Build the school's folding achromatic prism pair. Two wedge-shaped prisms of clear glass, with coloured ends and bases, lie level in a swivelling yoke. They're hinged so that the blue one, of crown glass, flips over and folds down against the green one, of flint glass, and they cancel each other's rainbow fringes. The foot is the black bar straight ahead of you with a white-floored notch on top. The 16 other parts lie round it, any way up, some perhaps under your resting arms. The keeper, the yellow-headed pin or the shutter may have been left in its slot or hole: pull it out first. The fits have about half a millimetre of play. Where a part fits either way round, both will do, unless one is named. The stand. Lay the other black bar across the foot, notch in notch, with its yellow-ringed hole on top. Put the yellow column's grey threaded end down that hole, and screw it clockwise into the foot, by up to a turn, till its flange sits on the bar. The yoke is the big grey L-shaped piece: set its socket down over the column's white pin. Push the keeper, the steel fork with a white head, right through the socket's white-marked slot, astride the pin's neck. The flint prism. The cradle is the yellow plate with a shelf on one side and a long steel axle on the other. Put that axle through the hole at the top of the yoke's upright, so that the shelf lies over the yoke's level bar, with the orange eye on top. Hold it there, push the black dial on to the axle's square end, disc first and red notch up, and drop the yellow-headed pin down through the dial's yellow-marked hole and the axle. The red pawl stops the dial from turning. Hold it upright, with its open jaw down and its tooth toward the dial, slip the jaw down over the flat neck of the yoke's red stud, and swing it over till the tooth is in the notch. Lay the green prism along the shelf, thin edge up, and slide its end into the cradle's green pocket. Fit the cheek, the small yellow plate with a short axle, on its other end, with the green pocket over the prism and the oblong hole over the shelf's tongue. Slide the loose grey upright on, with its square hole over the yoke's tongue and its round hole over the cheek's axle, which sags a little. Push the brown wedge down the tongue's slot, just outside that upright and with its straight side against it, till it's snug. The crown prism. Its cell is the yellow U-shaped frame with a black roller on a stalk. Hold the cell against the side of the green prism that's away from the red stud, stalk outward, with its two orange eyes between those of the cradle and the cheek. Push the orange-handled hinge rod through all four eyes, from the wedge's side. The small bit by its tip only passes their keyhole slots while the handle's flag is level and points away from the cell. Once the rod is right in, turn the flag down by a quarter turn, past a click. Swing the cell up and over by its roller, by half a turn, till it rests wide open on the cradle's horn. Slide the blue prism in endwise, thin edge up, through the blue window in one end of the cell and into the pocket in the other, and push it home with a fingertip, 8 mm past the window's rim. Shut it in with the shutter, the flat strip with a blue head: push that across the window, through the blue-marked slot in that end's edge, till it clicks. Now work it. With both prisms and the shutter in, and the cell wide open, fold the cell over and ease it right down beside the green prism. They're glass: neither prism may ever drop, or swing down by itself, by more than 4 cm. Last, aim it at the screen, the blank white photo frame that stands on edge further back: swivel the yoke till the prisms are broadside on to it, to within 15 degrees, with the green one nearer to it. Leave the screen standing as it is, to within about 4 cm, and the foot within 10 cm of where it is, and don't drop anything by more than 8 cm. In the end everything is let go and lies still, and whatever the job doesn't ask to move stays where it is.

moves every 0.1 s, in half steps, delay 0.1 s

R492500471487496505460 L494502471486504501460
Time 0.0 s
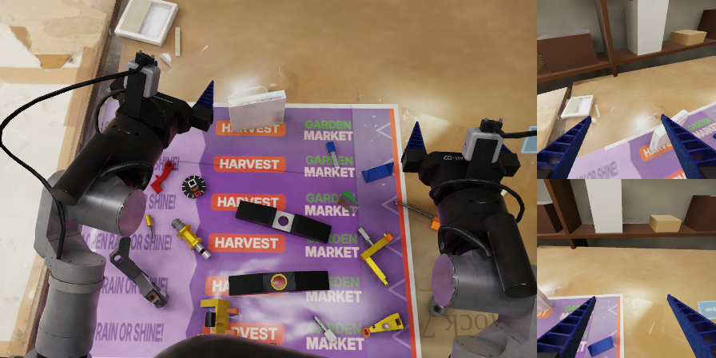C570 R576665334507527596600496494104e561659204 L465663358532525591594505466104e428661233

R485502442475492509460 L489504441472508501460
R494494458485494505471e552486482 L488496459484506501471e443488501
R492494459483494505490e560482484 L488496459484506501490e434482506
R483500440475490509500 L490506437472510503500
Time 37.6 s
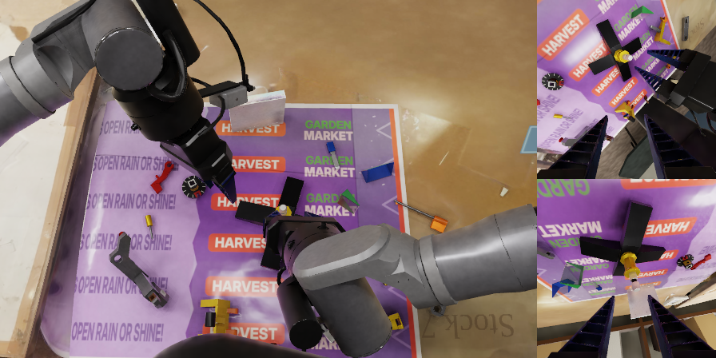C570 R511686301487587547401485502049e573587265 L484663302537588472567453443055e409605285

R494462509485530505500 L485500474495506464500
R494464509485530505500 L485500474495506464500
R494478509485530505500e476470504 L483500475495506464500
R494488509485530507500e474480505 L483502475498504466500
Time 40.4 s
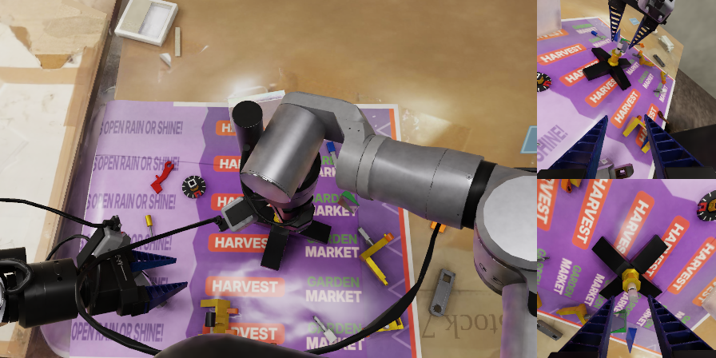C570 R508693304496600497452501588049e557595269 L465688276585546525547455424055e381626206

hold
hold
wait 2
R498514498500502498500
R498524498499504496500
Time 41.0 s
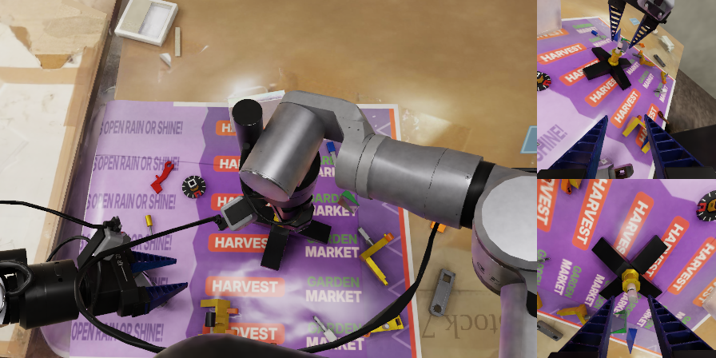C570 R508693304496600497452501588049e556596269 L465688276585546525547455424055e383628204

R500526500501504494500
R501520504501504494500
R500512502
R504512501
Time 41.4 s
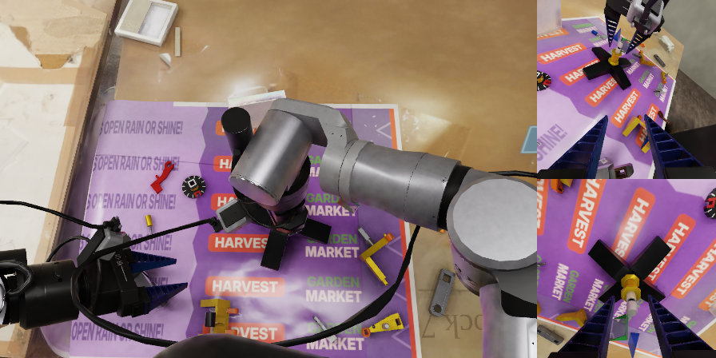C570 R507697304499600496454503589049e552598270 L465688276585546525547455424055e383628204

R504514501
R502516500
R502516502
R502514502
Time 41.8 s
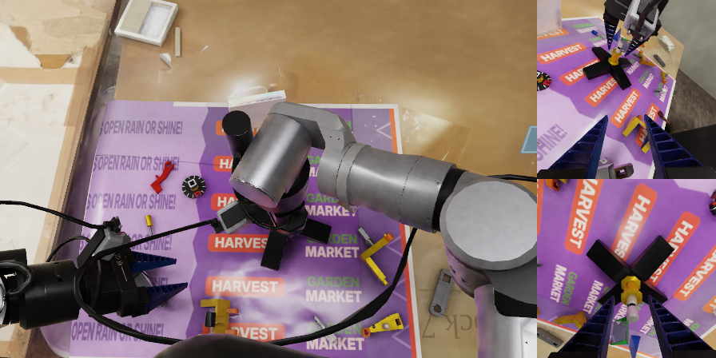C570 R507700304499600496455503589049e552600270 L465688276585546525547455424055e383628204

R502506502500500500460
R500502502500500500460
R500502502500500500466
R500502500502500500471
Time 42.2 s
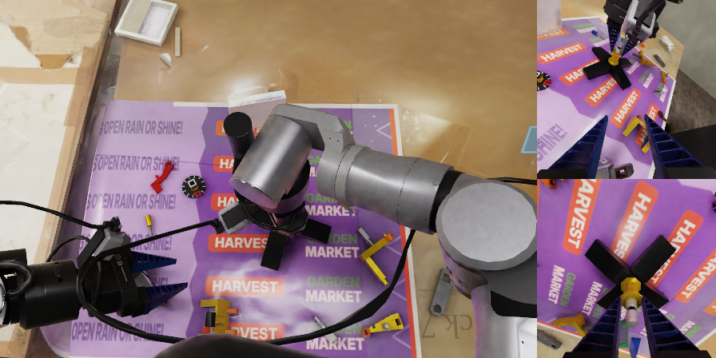C570 R507701304499600496455503589030e551601269 L465688276585546525547455424055e383628204

R500502500502500500471
R500502500500500500471
hold
hold
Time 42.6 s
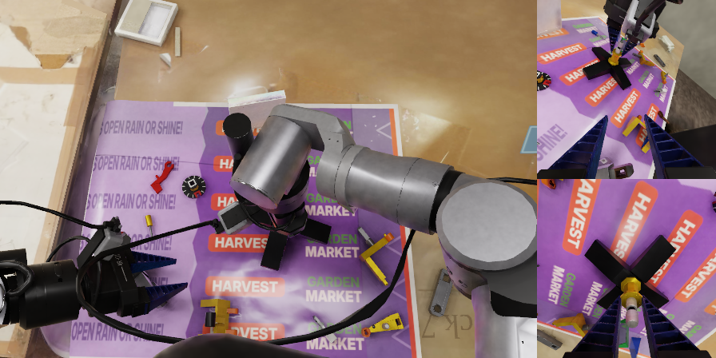C570 R507701304500600496455503589030e551601269 L465688276585546525547455424055e383628204

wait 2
R500502502500528500490
R500500502500558500490
R501500504500566500490
R501500504500566500490
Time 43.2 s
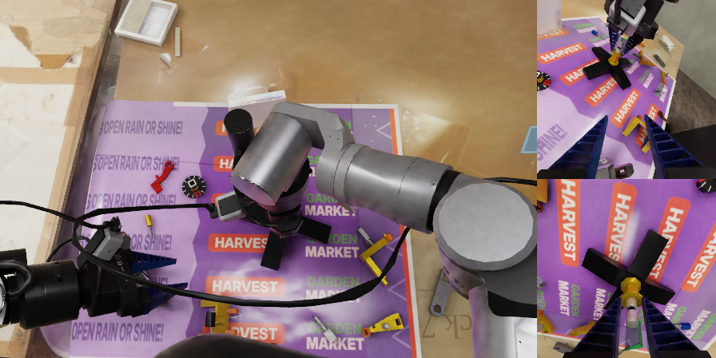C570 R507701304498600496482503598030e551601269 L465688276585546525547455424055e383628204

R503504504500566500490
R502506502500566498490
R502506502500566498490e501520496
R502504502500566500490e507520497
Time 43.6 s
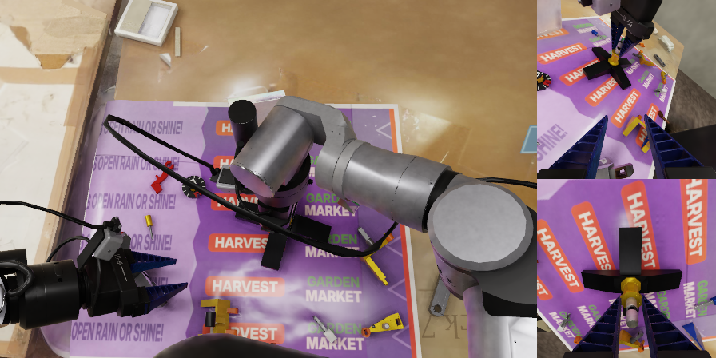C570 R507701305497600497533503594030e550602269 L465688276585546525547455424055e383628204

R502502502500568500490
R504500501500568500490
R504498501500566500490
R504500501500566500490
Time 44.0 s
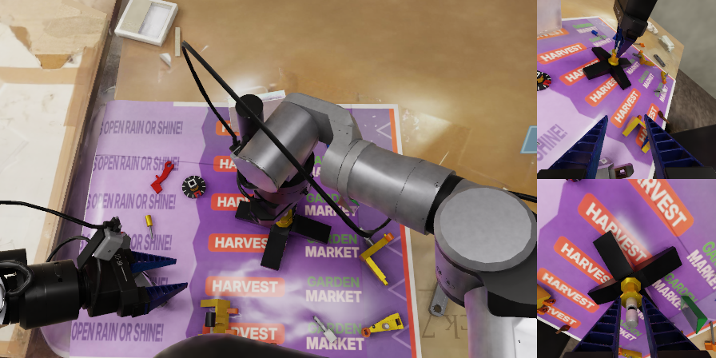C570 R508701305497600499576503565030e551604269 L465688276585546525547455424055e383628204

R504504501500566500490
R504508499500566500490e511518496
R504510499500566500490e513520495
R504508499500566500490
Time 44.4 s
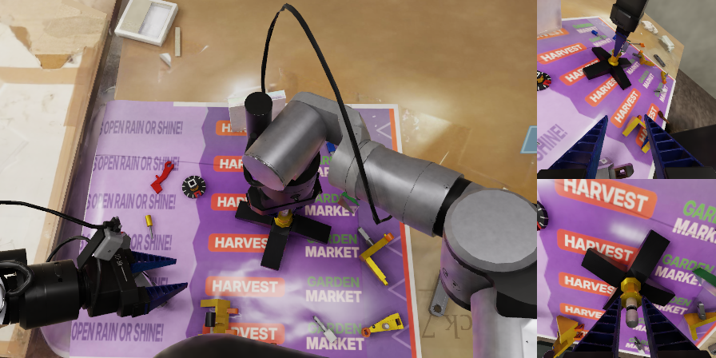C570 R508702305497600501598503519030e553605268 L465688276585546525547455424055e383628204

R504502497500564500490
R504498497500564500490
R504496497500566500490
R504500497500566500490
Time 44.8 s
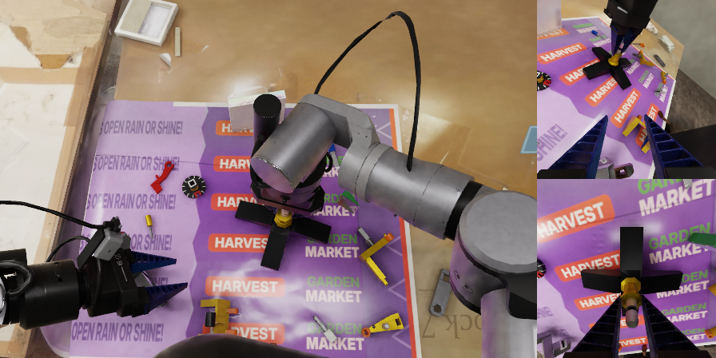C570 R509702305497600502595503469030e556606268 L465688276585546525547455424055e383628204

R502504500500566500490
R500500500500500500490
R500500500500500500490
R500500500500522498490
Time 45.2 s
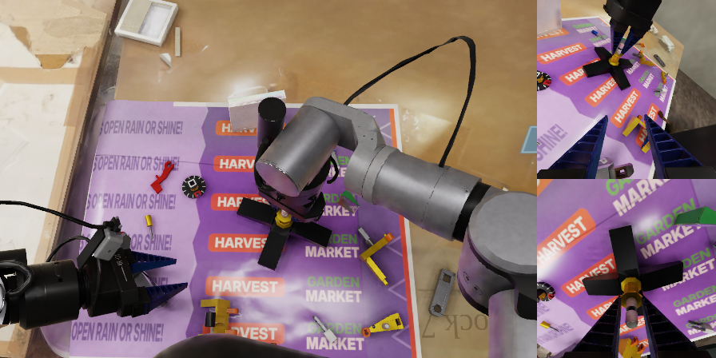C570 R509702305498600502584503445030e558606268 L465688276585546525547455424055e383628204

R500500500500506500490
R502500502500524500490
R502502500500548500490
R502502500502554500490
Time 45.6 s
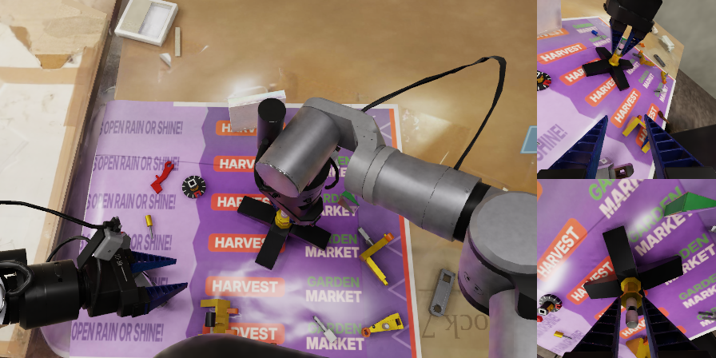C570 R509702304499600502572502430030e558606268 L465688276585546525547455424055e383628204

R502506500500554500490
R500510498500546500490
R500500500500500500490
R500500500500500500490
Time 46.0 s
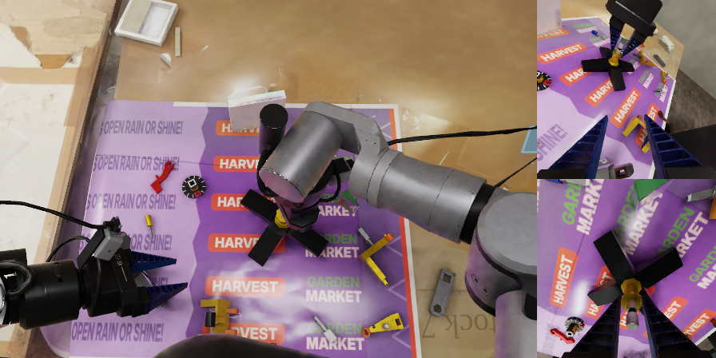C570 R510702305500600502547502412031e560606267 L465688276585546525547455424055e383628204

R500500498500514500490
R500498500
hold
R500500500500500500520
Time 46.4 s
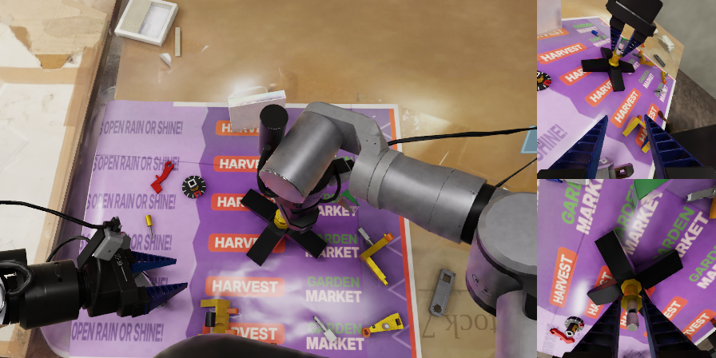C570 R509702304500600502544502410030e560605267 L465688276585546525547455424055e383628204

R500500500500500500520
R500498500500500500516
hold
hold
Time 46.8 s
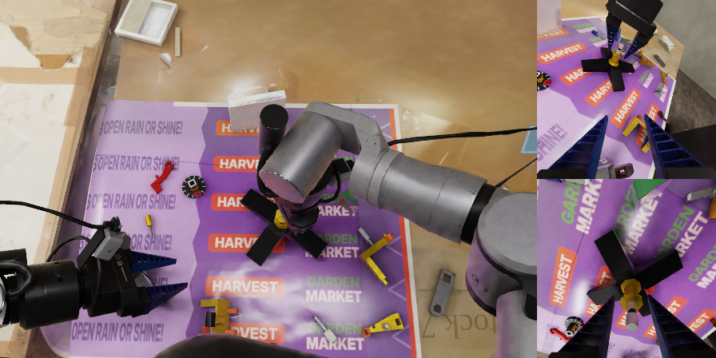C570 R509702304500600502544502410049e560605267 L465688276585546525547455424055e383628204

hold
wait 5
R502470500 L487492507493504505478
R502440500502500500500 L472486513484508511478
R498454502 L481486516491506508488
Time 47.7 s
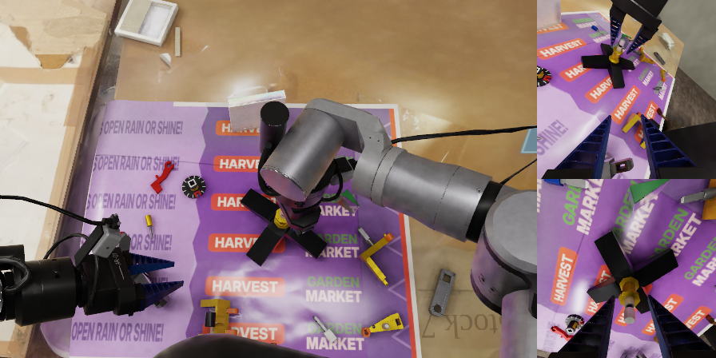C570 R510698304500600502544502410049e562603267 L463688277584550521547453426040e381627207

R497466486514498512500 L481486516489506506500e486490535
R503462471524498520500 L470482516481508510500
R502462459526494521500 L464476527484510511500
R497468454528492521500 L466478523482510512500
